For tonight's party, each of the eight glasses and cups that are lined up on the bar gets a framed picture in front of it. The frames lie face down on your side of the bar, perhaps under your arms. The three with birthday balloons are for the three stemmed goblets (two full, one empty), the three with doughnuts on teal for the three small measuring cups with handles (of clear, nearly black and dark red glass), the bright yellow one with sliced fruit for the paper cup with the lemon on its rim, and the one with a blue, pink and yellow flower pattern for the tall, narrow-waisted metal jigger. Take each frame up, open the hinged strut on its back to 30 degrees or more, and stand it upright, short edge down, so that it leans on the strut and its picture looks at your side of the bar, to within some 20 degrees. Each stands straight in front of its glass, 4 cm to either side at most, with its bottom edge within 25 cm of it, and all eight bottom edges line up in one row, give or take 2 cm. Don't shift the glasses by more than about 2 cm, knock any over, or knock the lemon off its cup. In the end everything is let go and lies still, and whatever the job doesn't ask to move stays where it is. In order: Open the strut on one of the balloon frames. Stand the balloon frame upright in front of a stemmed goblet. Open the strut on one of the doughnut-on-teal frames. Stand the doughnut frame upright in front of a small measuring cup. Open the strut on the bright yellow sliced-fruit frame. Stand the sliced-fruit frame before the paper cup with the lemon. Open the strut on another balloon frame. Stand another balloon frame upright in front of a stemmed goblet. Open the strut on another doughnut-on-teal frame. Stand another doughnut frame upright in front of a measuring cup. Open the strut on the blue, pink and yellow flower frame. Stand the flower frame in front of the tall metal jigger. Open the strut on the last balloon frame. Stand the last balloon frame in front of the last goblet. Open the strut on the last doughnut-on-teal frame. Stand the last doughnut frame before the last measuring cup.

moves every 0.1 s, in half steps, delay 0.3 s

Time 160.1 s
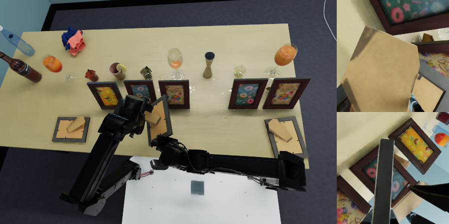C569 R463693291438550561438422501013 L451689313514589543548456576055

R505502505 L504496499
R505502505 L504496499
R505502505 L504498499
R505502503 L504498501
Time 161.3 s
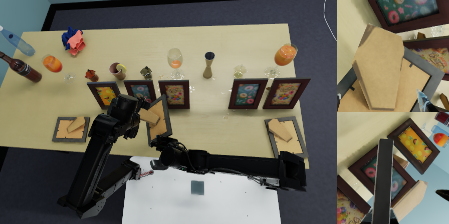C569 R463692291438550561438421501013 L448677310513589544550456575077

R553492508461518511490 L441492528491534516500
R551490507461518511490 L441498528493536516500
R551490507461518509490 L440506526493538514500
R553490506461520509490 L440512526495538513500
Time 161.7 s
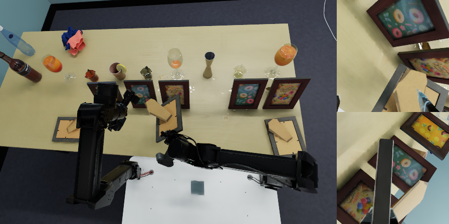C569 R474690294443559558444421525013 L437672315510592538563464569077

R552492504461518507490 L439518522495538513500
R550490505459518507490 L441520520495540513500
R548490505459518507490 L440524516495540513500
R548490505459518507490 L441526511494540512500
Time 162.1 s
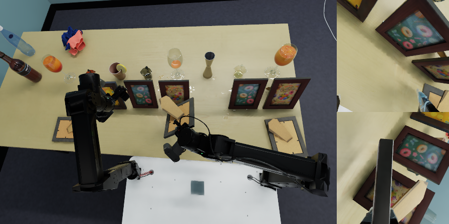C569 R484687296447568551455427550013 L424674320509594532578473556077

R548490503459516507490 L439526510494540510500
R548490503459516507490 L440526508496540509500
R546490504459514507490 L441526503496540509500
R545490506458514505490 L441526503495540507500
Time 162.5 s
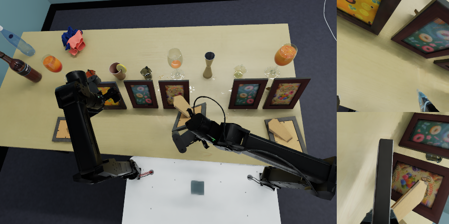C569 R493684299449575542465437570013 L413678323508596526589481541077

R541490509456514506490 L439526504497540507500
R538492512457512508490 L441526501497540507500
R532498515455510508490 L440524499497540507500
R529496520453510511490 L440524499497540505500
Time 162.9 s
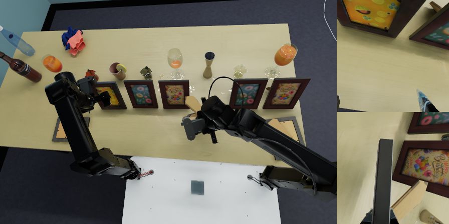C569 R503680302450581530479454586013 L401683324508598520597488520077

R525498529454510513490 L440526497497540505500
R523498536454508515490 L441526493497538505500
R518500541455508517490 L441526491499538504500
R516498542455506518490 L441526493499538504500
